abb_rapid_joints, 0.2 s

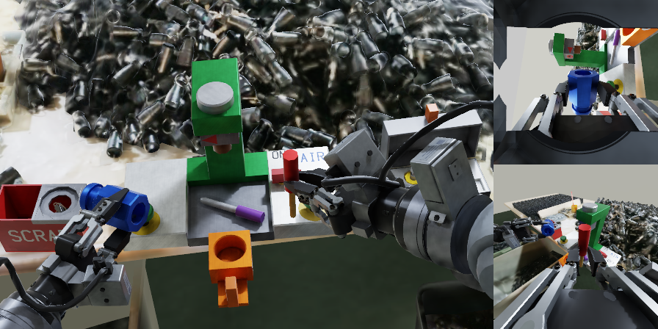R joints 35 24 -63 122 98 -23 15, 550 -58 216, 70 60 -39, 65 -76 0, 17. L joints 11 -20 38 -114 14 7 -7, 594 157 146, 84 -53 -6, -10 -4 -99, 49. Camera -4 -1 850, 68 0 -73, -8 -99 -7
T_ROB_R: MoveAbsJ [35.1,24.0,-63.1,121.5,98.0,-23.0,15.3], vmax, fine, tool0;
T_ROB_R: g_MoveTo 17.4;
T_ROB_L: MoveAbsJ [11.4,-19.7,38.3,-113.6,13.9,6.8,-7.5], vmax, fine, tool0;
T_ROB_L: g_MoveTo 49.0;

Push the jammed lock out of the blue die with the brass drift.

T_ROB_R: g_MoveTo 0.0;
T_ROB_L: MoveAbsJ [12.5,-22.0,35.8,-114.5,-1.0,5.0,-8.1], vmax, fine, tool0;
T_ROB_L: g_MoveTo 5.2;
